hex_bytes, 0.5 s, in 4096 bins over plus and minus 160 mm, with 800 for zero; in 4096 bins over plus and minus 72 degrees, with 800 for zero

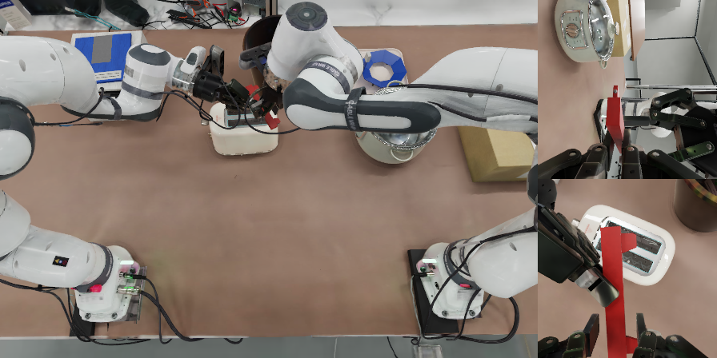R -6 748 468, -19 98 6, 84 13 52, 41. L -39 750 494, 93 20 -30, 19 -98 -6, 9. Camera 1061, -1 94 35, 100 1 0

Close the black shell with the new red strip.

7F38026808048018028798087FF804800800800FFD
